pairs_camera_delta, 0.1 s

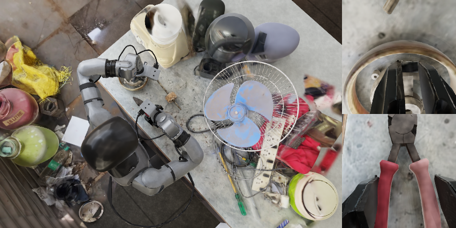R -94 -11 922, -43 -25 87, 66 -74 12, 55. L -128 -168 940, 11 19 98, -27 95 -15, 16. Camera 938, -1 -14 -99

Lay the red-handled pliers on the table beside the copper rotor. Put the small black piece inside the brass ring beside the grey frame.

R: position x=-4 y=-1 z=+7 rotation rx=+0.8 ry=-0.1 rz=-1.1 grip=-14 | L: position x=+2 y=-1 z=+5 rotation rx=+0.3 ry=+0.5 rz=-0.7 grip=-16
